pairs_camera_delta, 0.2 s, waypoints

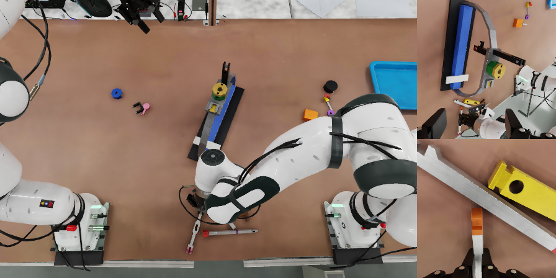R -28 287 989, -12 67 74, 96 28 -10, 11. L -168 -351 768, 58 64 51, 75 -17 -64, 69. Camera 1046, 0 -36 -93

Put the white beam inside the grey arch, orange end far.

R: position x=+1 y=-12 z=-25 rotation rx=-0.3 ry=-0.4 rz=+0.2 grip=-11 | L: position x=+0 y=+0 z=+0 grip=+1
